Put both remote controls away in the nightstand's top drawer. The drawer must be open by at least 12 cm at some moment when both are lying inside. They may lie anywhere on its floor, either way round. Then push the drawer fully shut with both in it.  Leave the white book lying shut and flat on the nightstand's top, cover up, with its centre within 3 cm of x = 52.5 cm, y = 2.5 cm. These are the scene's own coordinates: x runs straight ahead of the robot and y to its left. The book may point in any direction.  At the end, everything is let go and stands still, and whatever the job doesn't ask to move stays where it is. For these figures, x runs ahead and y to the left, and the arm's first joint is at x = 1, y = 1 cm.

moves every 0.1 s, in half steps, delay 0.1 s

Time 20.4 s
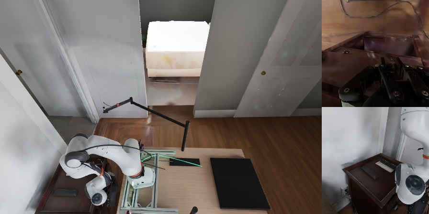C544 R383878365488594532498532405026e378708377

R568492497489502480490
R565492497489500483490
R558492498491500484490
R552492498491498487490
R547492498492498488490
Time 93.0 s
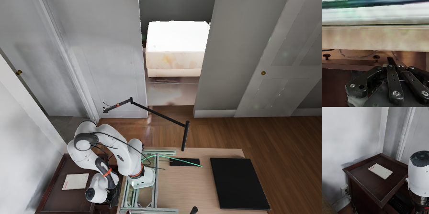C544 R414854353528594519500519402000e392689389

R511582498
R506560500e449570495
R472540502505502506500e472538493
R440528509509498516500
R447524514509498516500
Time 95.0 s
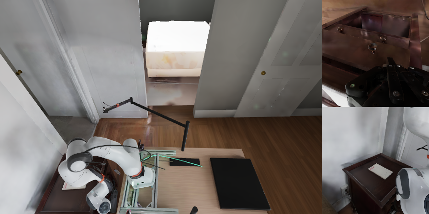C544 R376869352460585533501537407000e384702366

R447542508505496520500
R452538507504496519500
R452534507504496519500
R453534505504496519500
R454534507504496519500
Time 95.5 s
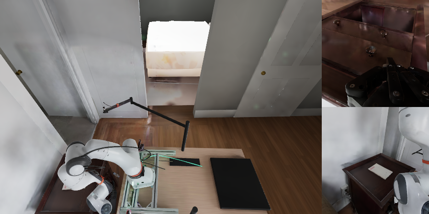C544 R371872352455582534501539408000e382708364

R456534505504496519500
R459530506504496519500
R464526506502496517500
R467522506502498514500
R470520506501498513500
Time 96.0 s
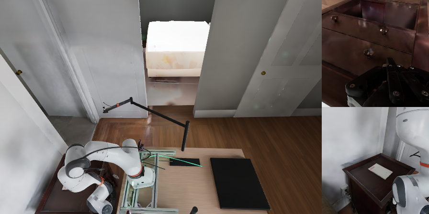C544 R369874352451580535501540408000e381710362

R471518507501498513500
R473518506501498513500
R473516506502498511500
R472514505501498510500
R473510503501498510500
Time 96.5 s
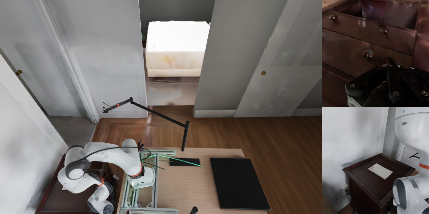C544 R369876353450579535500540408000e381712361

R473506503501498507500
R473504503501500507500e493512504
R473502503501500507500
R473502503501500507500
R472500502501500507500
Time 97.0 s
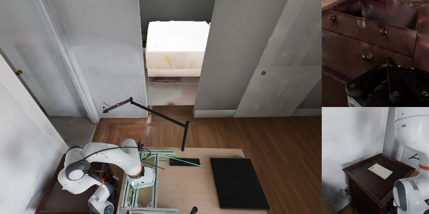C544 R369877353449579535500541409000e380713361

R473500500501500507500
R473500500500500506500
R473500500500500506500
R493494501499506493500
R515490502498510480500
R537486501496516466500
R561478501496520455500
R581466499493520449500
R591456495494520446500
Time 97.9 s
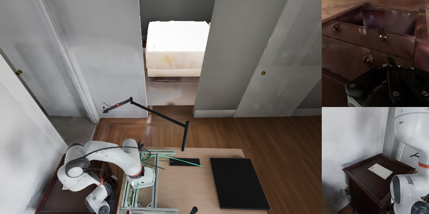C544 R371877354462584538498540408000e380711365

R584420493493516452540
R571386491496512460540
R555352492497508470540
R546332493497504479540
R540328499498502483540
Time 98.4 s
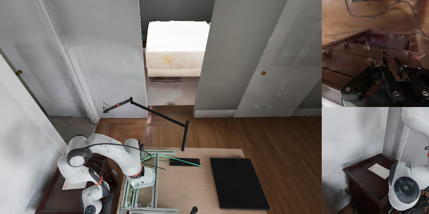C544 R380864351488591539497539408025e386699373

R537330504499502484540
R535360511499500487531
R532388514497498491522
R529430517499498496513
R526462517
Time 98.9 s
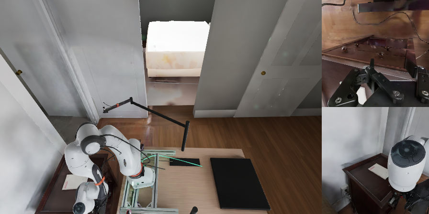C544 R382839349496592540498540408069e405679378

R526484514
R525494509496498496500
R524496505495500494500
R521496502495500494500
R517494503
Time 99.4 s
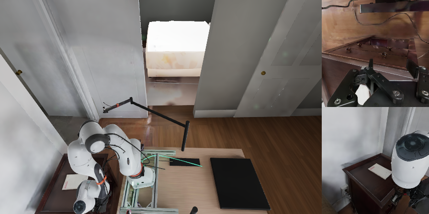C544 R384837350497592540498540408071e411675378

R510494502
R506496500
hold
hold
hold
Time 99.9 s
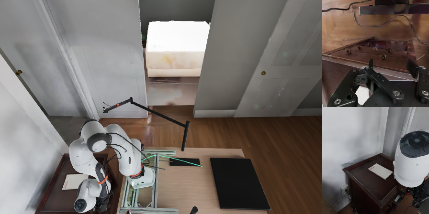C544 R385836351498592539499539408071e413674378

hold
hold
hold
hold
hold
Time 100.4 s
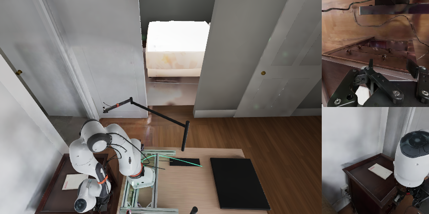C544 R385836351498592539499539408071e413674378

hold
hold
hold
hold
hold
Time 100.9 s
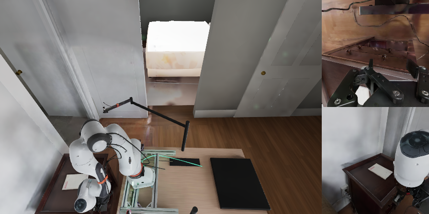C544 R385836351498592539499539408071e413674378

hold
hold
hold
hold
hold
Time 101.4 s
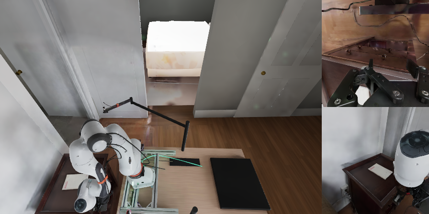C544 R385836351498592539499539408071e413674378

done
